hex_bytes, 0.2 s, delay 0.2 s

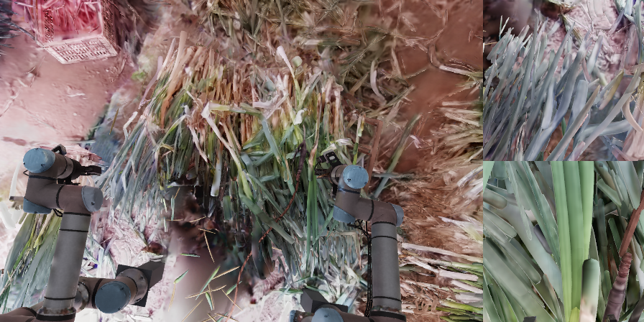R 351 1320 169, -7 98 17, -99 -9 13, 52. L -609 1217 152, -1 100 -1, -100 -1 -9, 88. Camera 1937, 0 99 17, 100 0 0

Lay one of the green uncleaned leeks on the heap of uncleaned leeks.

8037F88007FD7FC7F966A80080080080080080000E
